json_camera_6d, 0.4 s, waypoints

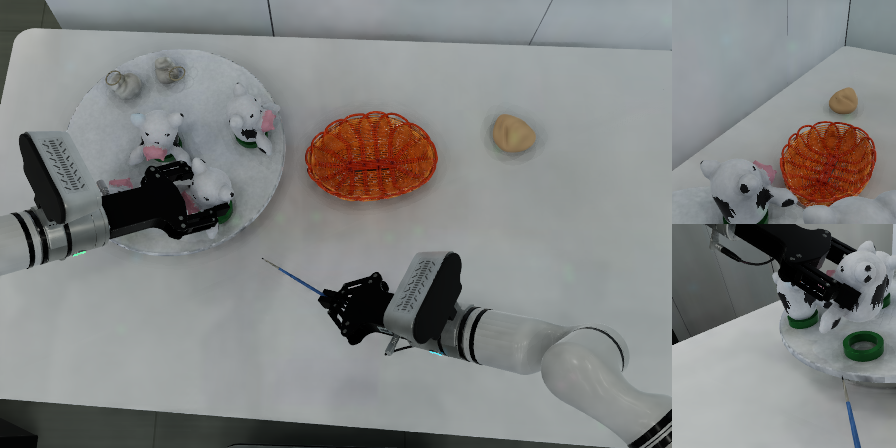R -9 94 821, -76 -10 64, 47 -77 43, 3. L -159 -40 803, 72 -25 64, 51 83 -25, 51. Camera 925, 0 -29 -96
{"right": {"position": [-0.009, 0.094, 0.821], "rotation": [-0.451, -0.626, -0.637, 0.467, -0.773, 0.429], "gripper": 0.003}, "left": {"position": [-0.159, -0.040, 0.803], "rotation": [0.467, -0.504, -0.727, 0.508, 0.826, -0.247], "gripper": 0.051}}

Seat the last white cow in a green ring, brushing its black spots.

{"right": {"position": [-0.022, 0.105, 0.826], "rotation": [-0.328, -0.808, -0.490, 0.629, -0.574, 0.525], "gripper": 0.000}, "left": {"position": [-0.164, -0.037, 0.836], "rotation": [0.482, -0.499, -0.721, 0.529, 0.821, -0.214], "gripper": 0.010}}
